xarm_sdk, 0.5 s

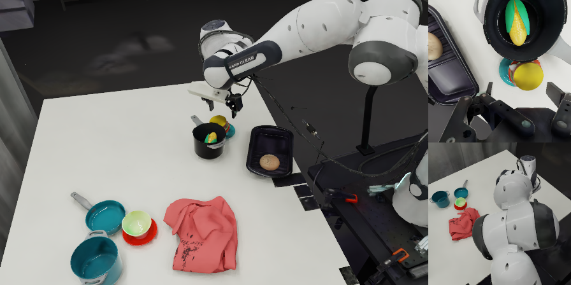R 418 -527 106, -12 -3 -99, 62 -78 -5, 88. Camera 786 352 866, -26 -68 -69, -93 36 0
arm.set_servo_cartesian([417.7, -527.3, 105.7, -177.1, 6.4, 38.7])
arm.set_gripper_position(849)

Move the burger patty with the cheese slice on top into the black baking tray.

arm.set_servo_cartesian([430.2, -549.6, 95.8, -174.7, 7.5, 39.4])
arm.set_gripper_position(850)
